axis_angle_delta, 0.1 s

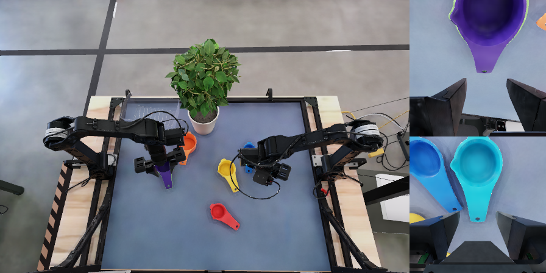R 8 -194 59, 3 -3 -100, -42 -91 2, 54. L -23 192 105, -38 -10 -92, 29 -96 -1, 46. Camera -292 27 1025, 42 1 -91, 1 -100 -1

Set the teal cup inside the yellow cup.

right position: 0.0 0.0 -1.5; rotation: -1.00 -0.04 0.06 0.2; gripper: 5.2
left position: 0.0 0.0 0.0; gripper: 4.6
